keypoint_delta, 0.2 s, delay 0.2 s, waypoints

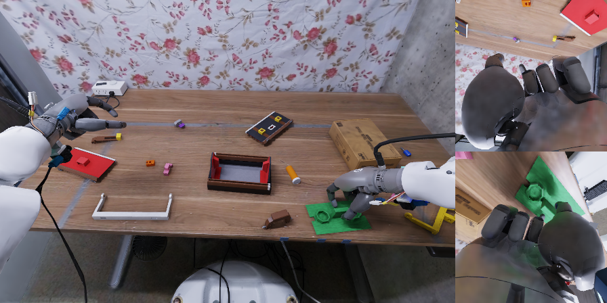R 308 583 321, 2 98 -21, 10 -21 -97, 34, tips -41 -139 236, -41 -183 237, -13 -139 139, 5 -143 129, 24 -149 124. L -292 380 471, 48 76 43, -67 0 74, 42, tips -59 142 226, -58 193 226, -25 148 130, -6 153 123, 13 163 111. Camera 617, -1 73 69, 100 1 0

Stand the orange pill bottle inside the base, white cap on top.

R500500500500500504502498495t501499500i500501500 L445515503482502508499499512i500500500
